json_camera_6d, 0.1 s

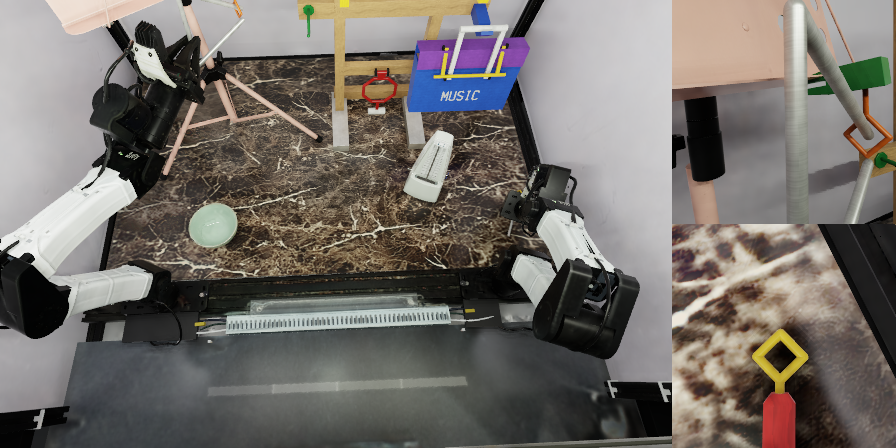R 466 -43 948, 21 -10 97, 92 36 -16, 12. L -255 -320 649, 37 -92 11, 93 36 -9, 8. Camera 878, -1 -38 -92
{"right": {"position": [0.466, -0.043, 0.948], "rotation": [0.338, -0.927, -0.165, 0.917, 0.363, -0.163], "gripper": 0.012}, "left": {"position": [-0.255, -0.320, 0.649], "rotation": [-0.039, -0.133, -0.990, 0.929, 0.360, -0.085], "gripper": 0.008}}

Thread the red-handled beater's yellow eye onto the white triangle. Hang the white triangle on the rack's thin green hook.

{"right": {"position": [0.466, -0.043, 0.948], "rotation": [0.338, -0.927, -0.165, 0.917, 0.363, -0.163], "gripper": 0.000}, "left": {"position": [-0.266, -0.314, 0.648], "rotation": [-0.037, -0.157, -0.987, 0.926, 0.367, -0.093], "gripper": 0.000}}
